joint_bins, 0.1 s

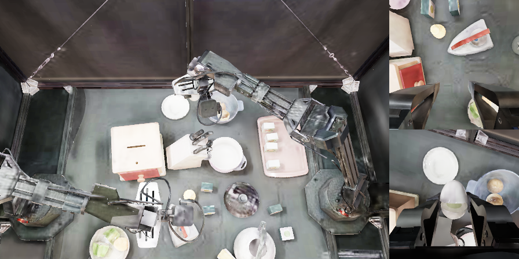R joints -34 33 -35 -1 81 -141, 317 -10 153, 11 14 -98, 28 -96 -10, 33. L joints -12 3 12 10 73 -16, -46 104 156, 17 -11 -98, -99 0 -17, 42. Camera -169 1 1036, 38 -1 -92, -2 -100 1

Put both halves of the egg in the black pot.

130 113 150 124 123 120 0 115 111 146 128 121 130 173
